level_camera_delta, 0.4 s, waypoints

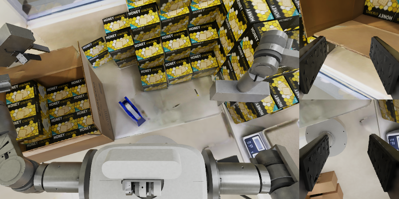R 259 776 219, 0 100 -1, 100 0 -6, 41. L -460 676 403, 32 89 32, -82 43 -37, 46. Camera 1179, -5 95 29, 100 5 0

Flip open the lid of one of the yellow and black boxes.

R475443510502499500499 L493459524510483485499
